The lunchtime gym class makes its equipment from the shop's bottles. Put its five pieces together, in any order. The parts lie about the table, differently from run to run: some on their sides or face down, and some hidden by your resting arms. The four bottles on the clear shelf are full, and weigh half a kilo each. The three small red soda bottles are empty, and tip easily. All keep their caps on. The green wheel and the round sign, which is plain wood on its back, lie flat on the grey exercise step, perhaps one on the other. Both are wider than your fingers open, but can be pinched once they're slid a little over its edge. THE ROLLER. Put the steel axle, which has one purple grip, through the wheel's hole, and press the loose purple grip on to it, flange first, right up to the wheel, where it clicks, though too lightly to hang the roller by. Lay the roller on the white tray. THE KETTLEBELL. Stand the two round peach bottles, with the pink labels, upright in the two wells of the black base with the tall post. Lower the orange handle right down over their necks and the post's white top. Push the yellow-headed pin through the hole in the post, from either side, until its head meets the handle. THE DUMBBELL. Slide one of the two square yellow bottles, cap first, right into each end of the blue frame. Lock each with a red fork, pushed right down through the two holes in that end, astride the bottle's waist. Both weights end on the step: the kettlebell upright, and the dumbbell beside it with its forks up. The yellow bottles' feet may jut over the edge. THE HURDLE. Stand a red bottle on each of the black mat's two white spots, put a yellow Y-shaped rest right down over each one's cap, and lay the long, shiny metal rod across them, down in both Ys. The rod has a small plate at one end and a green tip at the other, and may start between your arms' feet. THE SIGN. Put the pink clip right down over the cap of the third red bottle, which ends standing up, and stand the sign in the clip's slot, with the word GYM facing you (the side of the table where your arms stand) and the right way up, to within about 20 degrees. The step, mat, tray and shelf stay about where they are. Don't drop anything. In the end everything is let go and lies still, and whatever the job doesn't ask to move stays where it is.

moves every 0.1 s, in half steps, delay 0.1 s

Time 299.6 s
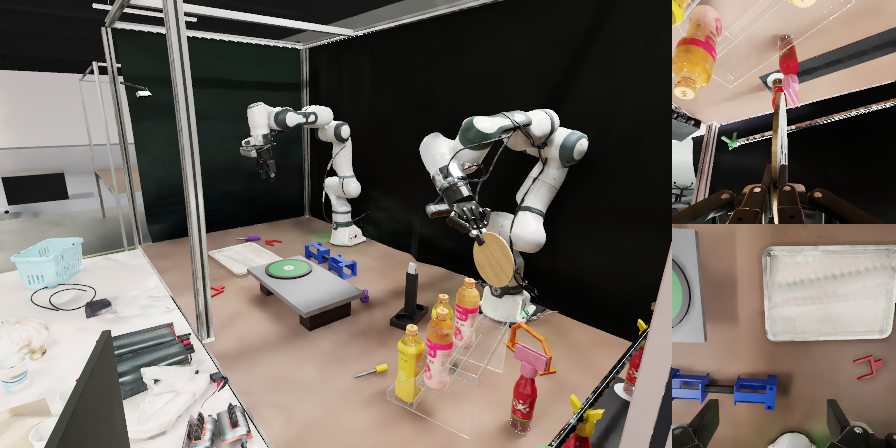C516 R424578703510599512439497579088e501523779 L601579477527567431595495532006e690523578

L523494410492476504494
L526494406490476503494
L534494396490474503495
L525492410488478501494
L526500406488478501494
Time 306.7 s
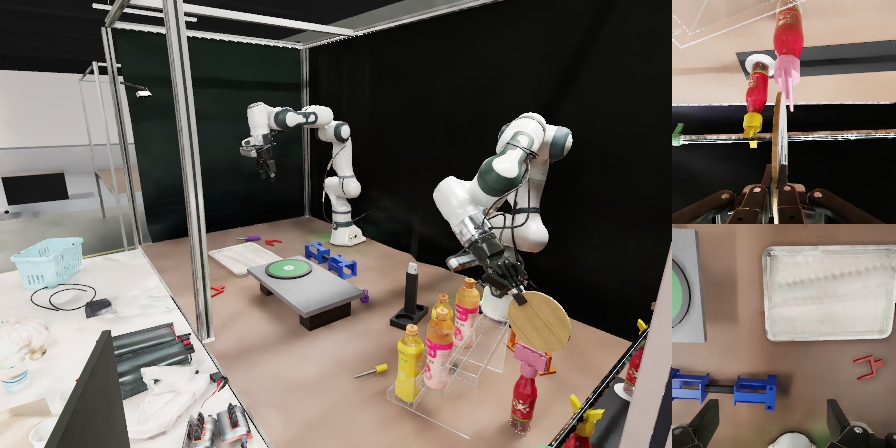C516 R424578703510599512439497579088e501523779 L615605447541565436583503556006e669521568

L504506506
L504504506
L504504506
L504502506
L502500504
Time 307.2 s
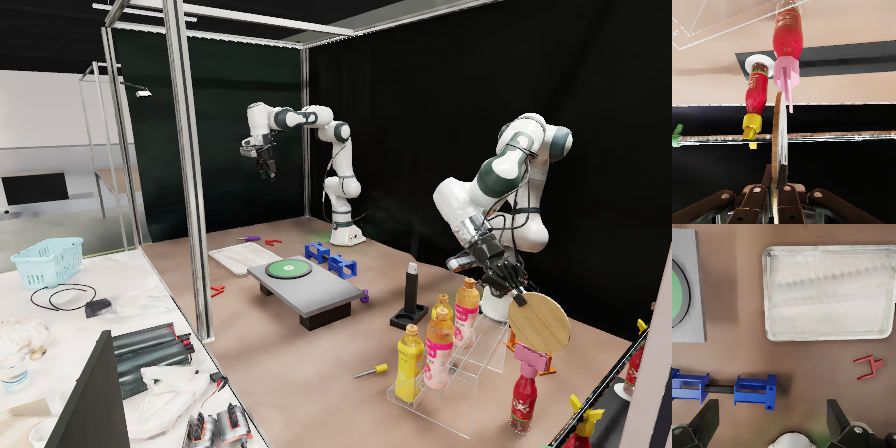C516 R424578703510599512439497579088e501523779 L615606448541565436583503556006e669521568

L502498504
L502496504
L502496504
L502496504
L502496504
L502496504
L502496504
L502496504
L502498504
L500502504
L500504504
L500506504
L502506502
L502506502
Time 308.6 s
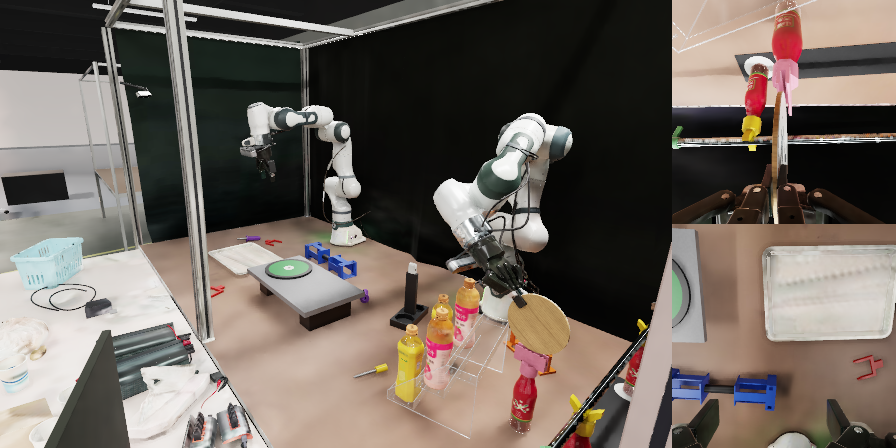C516 R424578703510599512439497579088e501523779 L615607448540565436583503556006e669521568

L502506500
L500508500
L500508500
L500508500502502500495
L500510500
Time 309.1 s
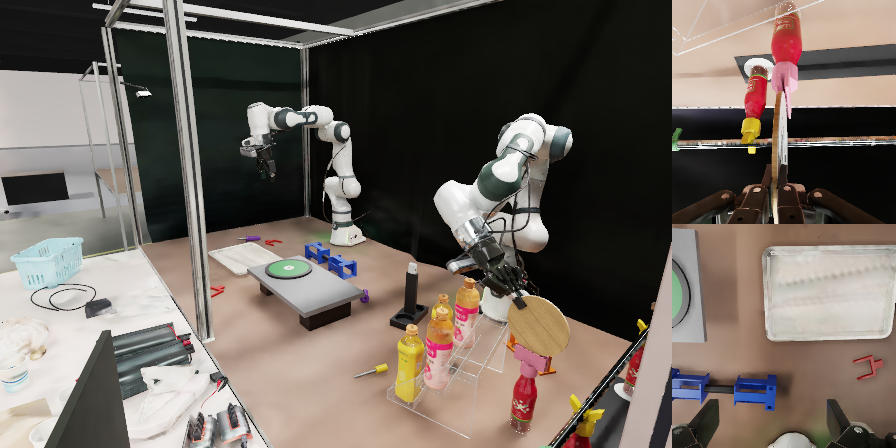C516 R424578703510599512439497579088e501523779 L615608448540565436583503555006e669521568

L500510498
L500512498
L500512498
L500514498
L500514496
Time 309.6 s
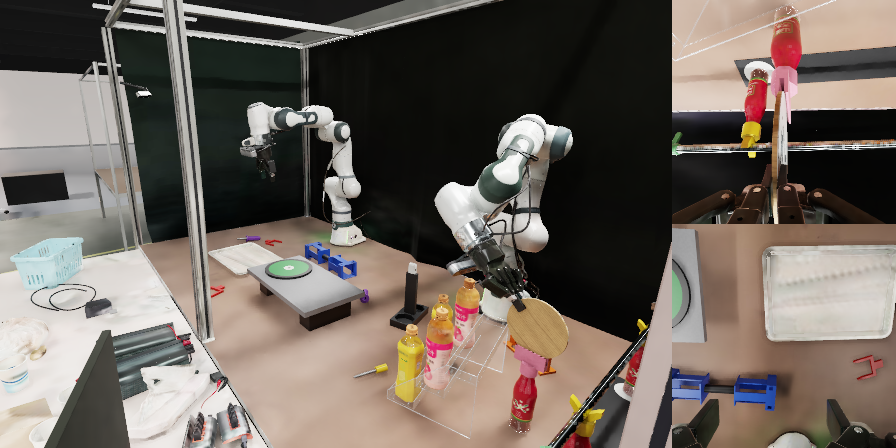C516 R424578703510599512439497579088e501523779 L616610449539566436584503555006e670521568

L500516496
L498516494
L498516494
L498516494
L498516492
